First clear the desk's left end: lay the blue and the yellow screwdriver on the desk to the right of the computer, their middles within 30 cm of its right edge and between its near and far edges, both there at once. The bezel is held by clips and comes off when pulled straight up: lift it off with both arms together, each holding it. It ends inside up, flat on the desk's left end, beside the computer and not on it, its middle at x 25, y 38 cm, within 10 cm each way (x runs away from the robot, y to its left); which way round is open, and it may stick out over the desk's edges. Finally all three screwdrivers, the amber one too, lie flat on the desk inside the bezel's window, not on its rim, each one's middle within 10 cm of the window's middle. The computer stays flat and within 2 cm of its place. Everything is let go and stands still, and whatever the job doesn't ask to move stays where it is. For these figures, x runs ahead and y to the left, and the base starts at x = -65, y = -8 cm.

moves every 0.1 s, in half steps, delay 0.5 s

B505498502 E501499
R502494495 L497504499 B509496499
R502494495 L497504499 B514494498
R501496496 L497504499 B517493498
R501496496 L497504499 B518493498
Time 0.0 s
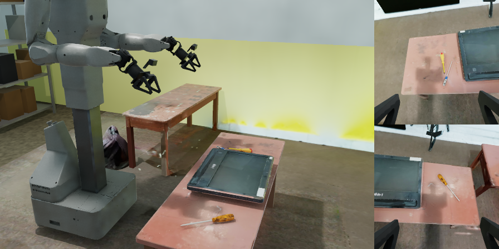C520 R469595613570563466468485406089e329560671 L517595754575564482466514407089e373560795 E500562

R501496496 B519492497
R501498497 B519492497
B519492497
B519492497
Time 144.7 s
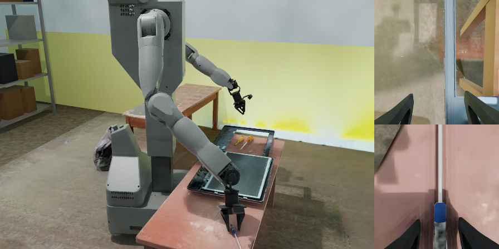C520 R551721540505591459401499486042e474614617 L603692840541590488470501405057e490588871 E500562

hold
R500500500
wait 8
R502500500500500500460
R502500500500500500460
R494500498500502502473
R498498498500500500488
R500496498500500500489
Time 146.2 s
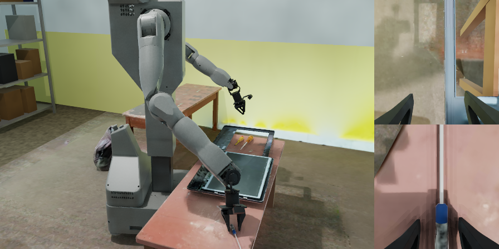C520 R552721540505591459401499486042e475614617 L603692840541590488470501405057e490588871 E500562

R500496498500500500489
R500496498
R500496498
hold
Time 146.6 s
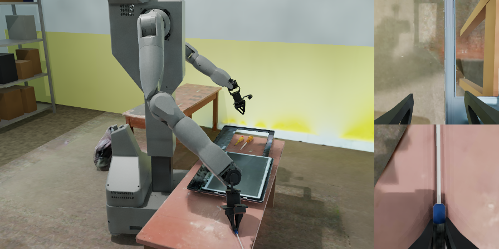C520 R553721540506591459401500486013e476614618 L603692840541590488470501405057e490588871 E500562

hold
R498486502
R500476506
R503452512
R503432514
R508414523500496498490
R509412533500492500490
R515432565500480500490
R521450585500472500490
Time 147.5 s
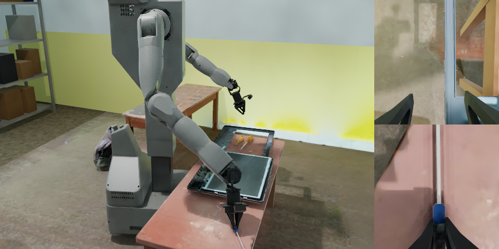C520 R553717542505591459401499487013e471614617 L603692840541590488470501405057e490588871 E500562

R525474612500462500490
R528492630502456500490
R533500642502450500490
R535498638500450500490e475506514
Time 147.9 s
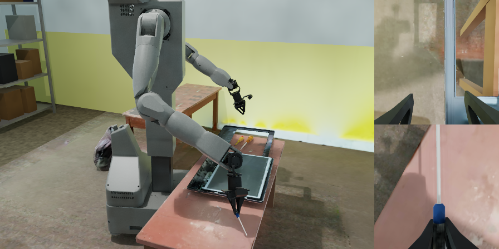C520 R555701548508591459402500481013e460613614 L603692840541590488470501405057e490588871 E500562

R537494636500450500490e483508515
R538492633502452498490
R537496642502452500490
R539492637500452500490
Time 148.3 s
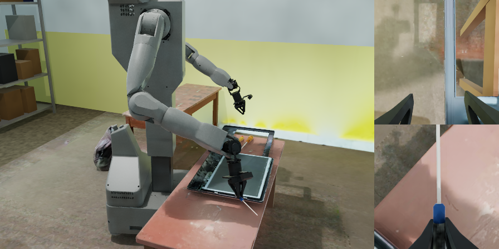C520 R561698572519591463411500454013e452612614 L603692840541590488470501405057e490588871 E500562

R541490635502452498490
R548484631502452496490e521510514
R548484627500452496490e527510516
R546488633500452498490
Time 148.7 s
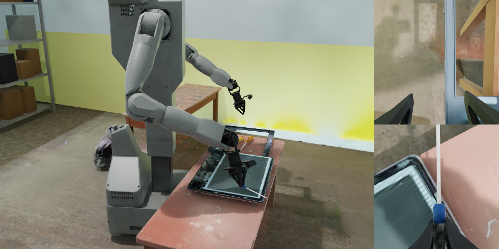C520 R567700600529591472432499426013e449613615 L603692840541590488470501405057e490588871 E500562

R544490649504450500490
R547486639502452498490
R550482631502454496490
R550482629500454496490
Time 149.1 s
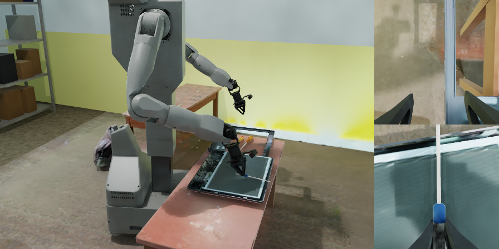C520 R574699624538591482461498408013e453615617 L603692840541590488470501405057e490588871 E500562

R550482632500454496490e583494506
R549484637502452498490e591490509
R553484634500450498490
R559482638500448496490e606490528
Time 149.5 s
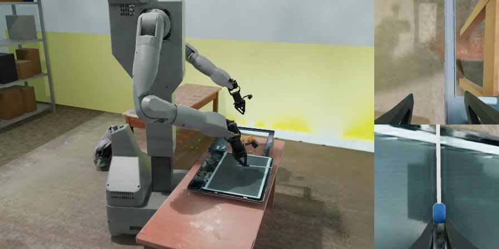C520 R580700653540591498495500400013e462616619 L603692840541590488470501405057e490588871 E500562

R561478646502448496490e615486535
R558480654502446498490e622482543
R558482658500444496490e629478556
R563482666500442496490e638474568
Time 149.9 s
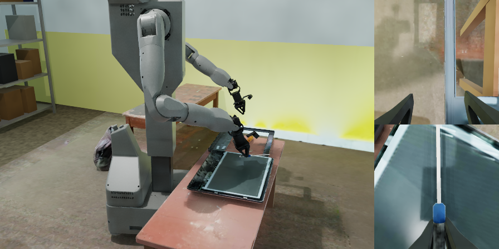C520 R585701679538592512528501404013e476616621 L603692840541590488470501405057e490588871 E500562

R564480676500438496490e645468583
R566478683502436496490e648462599
R566484679502440496490e639462614
R564492674500444496490e628464626
